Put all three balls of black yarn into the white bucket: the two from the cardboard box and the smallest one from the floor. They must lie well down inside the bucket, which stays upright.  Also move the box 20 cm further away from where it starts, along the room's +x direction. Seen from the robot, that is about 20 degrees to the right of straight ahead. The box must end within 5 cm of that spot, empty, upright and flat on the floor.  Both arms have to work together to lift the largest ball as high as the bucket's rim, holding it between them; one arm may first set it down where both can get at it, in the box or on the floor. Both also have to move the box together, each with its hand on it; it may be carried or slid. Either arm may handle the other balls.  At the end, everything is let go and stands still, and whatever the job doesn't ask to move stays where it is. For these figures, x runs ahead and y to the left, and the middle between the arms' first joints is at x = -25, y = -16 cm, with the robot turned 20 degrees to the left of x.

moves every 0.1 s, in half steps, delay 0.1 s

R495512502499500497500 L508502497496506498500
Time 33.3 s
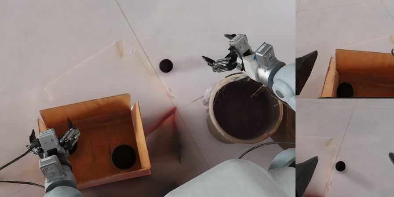C575 R548767364443559557572502570102e649723252 L426766303469557576593503535101e430730156

R489524503496498495500 L513506496490512497500
R484536505492496494500e516470560 L522508491484520496500e436440514
R484544510493498492500e520462575 L532508490480526494500e420420524
R482556509493496487495 L535508489478528495500
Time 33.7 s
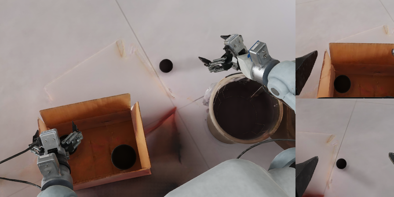C575 R545772365444563554571502570102e650721259 L431768302480565573597502525101e423723157

R476562508490496488495 L534510491478526495500
R474562511489496487495e491488583 L531508491479526496500e441434539
R474562511489496487500e488484588 L531510491479526493500e428402548
R477564515491496486500 L526512489478526495500
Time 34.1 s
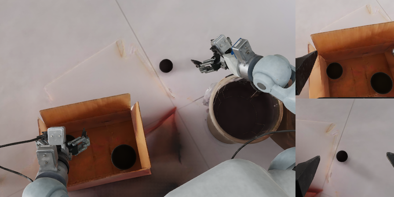C575 R540784367449571548569501572097e648720274 L440770299498577564600499504101e411710164

R475566509490496488500 L526512489478526495500
R474564511489496490500e466522557 L528512490478526495500
R473562513488496489500e464512565 L530514486476528494500e455396578
R478562516489496486500 L531516480471532494500e458380593
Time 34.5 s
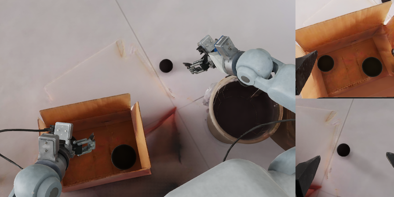C575 R534797369454579541567501574096e642723287 L447773298511584553599495488101e401694176

R475562514491496486500 L531518475467536494500e461352615
R474564511490496488494 L526520471464538495500e469344630
R476566512490496488494 L516520465461540498500e479336640
R477566515489496486494e450488575 L502520465459540501500e495338644
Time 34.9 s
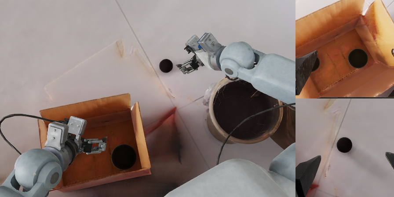C575 R529810371460585533565501576093e634724300 L459775296526589538594485470101e396681191

R477564515489496486500e444486574 L491518470462534503500e511362636
R476560519491496486500 L490514488474524502500
R477564515491498486500 L521516486478524495500
R477564515491496486500 L525514491479526496500e528456602
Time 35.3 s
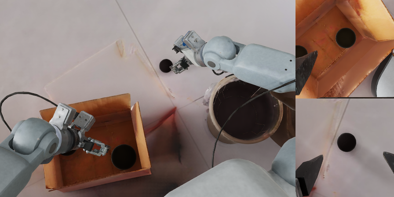C575 R523823373467591526563501578089e623723314 L463778290534593509584474453101e397659216

R481558515490496488500 L522514491479522496500e534458599
R491536513495498493500 L508510497488514498500
R496530512497500492500 L506510497489514499500
R492532507495498493500e458492528 L516510490486516497500e537472571
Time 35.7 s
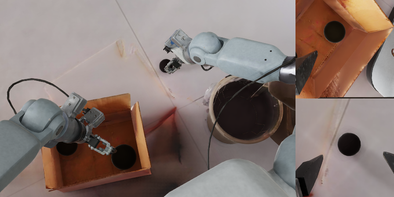C575 R519833375473594520561501579089e611723322 L468780288537592492575465444101e402653233

R486528506496498495500e458490528 L519510494486514497500e545466578
R494518511498500495500 L506508497491510500500
R496516507498498495495 L503506499494506499500
R494514503497498496495 L505504496494506499500e535476541
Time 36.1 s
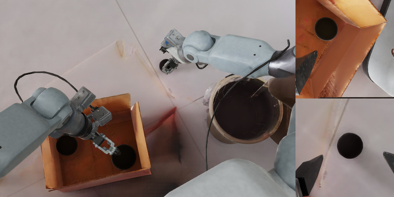C575 R517838376476596517561501580088e605721326 L471782287538590481569458441101e409648246

R495514504e473482522 L504504497494506499500e543466547
R495514504499500497500e471476526 L499504497496506500500
R498512508500498496500 L501504498496504500500
R495514504497498496500 L506504497496506500500e539480538
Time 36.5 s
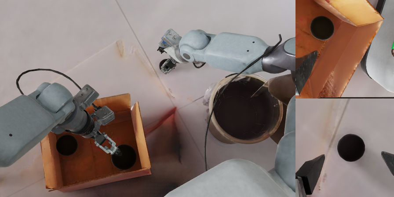C575 R516841377478596515560501580085e600719330 L473782286538589476566455439101e415645253

R496508503 L503502499e546472537
Re486482513 L493500501
Re491480513 L493502501
hold
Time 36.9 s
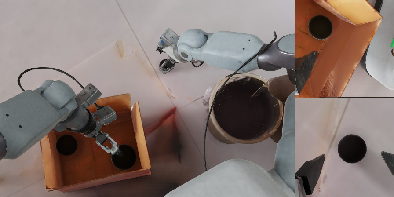C575 R516843377479597514560502580085e597718331 L473783286537589473564455438101e421642257

hold
hold
hold
hold
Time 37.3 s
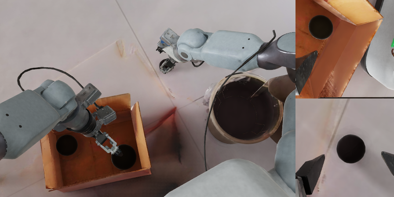C575 R516843377479597514560501580085e596718332 L473783286537589474564455438101e421642257

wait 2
R500510500 L501508498
R498518499 L500518500
R499546497 L498532499
R500568500e454520501 L497540501e511520526
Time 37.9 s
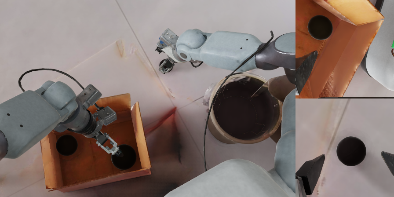C575 R515845378479597514560501580085e594718332 L474785286538589473564454439101e421643259

R507548499e463506506 L498526499e516508522
R510528507 L496538500
R501524512 L496560503
R497520501 L499544497
